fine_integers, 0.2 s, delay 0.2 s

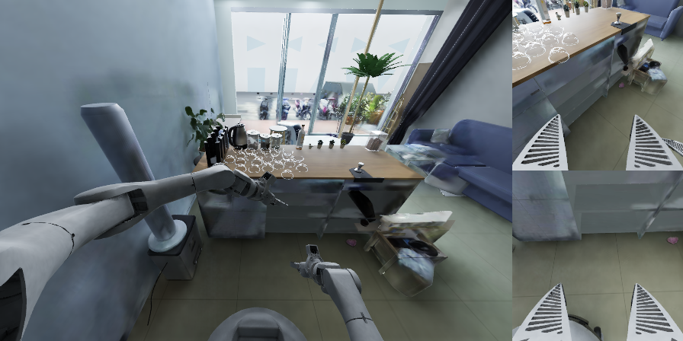R 436 -232 -193, 50 -1 -87, -2 -100 0, 119. L 618 -84 101, 48 -52 -70, -73 -68 0, 119. Base. Camera 50 23 657, 84 1 -55, 2 -100 1
43596,-23184,-19296,30282,-334,8110,11909,61796,-8354,10106,24243,-10552,10055,11909,0,0,0

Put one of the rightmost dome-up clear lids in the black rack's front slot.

43604,-23187,-19298,30281,-335,8110,11909,61811,-8339,10101,24248,-10552,10058,11909,1880,-751,-13
